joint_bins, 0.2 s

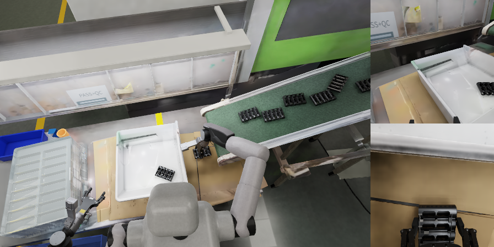R joints 94 29 -127 -72 40 19 48, 493 -140 54, 5 16 -99, 99 15 7, 65. L joints 62 20 -59 -118 -39 5 -56, 247 430 207, 87 -33 -37, -37 -93 -4, 70. Camera -98 -19 1334, 54 -4 -84, -9 -100 -1

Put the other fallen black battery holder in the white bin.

132 129 129 125 129 131 130 88 128 128 128 128 128 128 128 255
